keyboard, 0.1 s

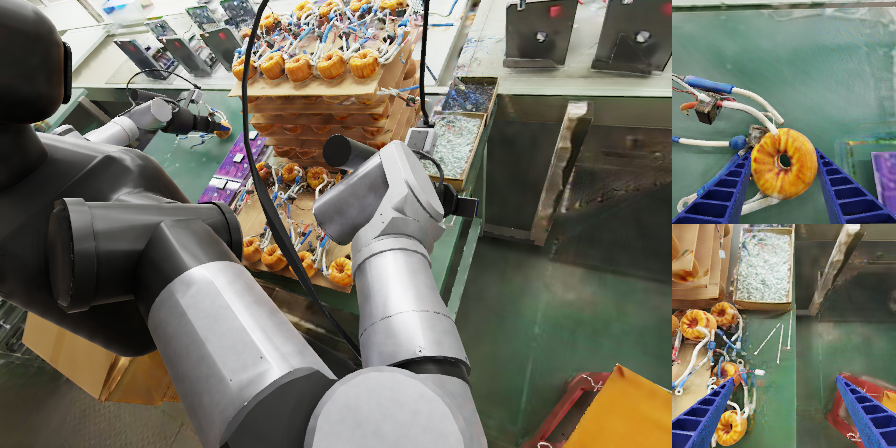R -5 547 366, 22 81 54, 93 0 -38, 103. L -682 704 947, 25 78 58, 92 1 -40, 61. Camera 746, -28 81 52, 94 33 0

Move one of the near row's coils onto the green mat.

L> f3 w1 x41
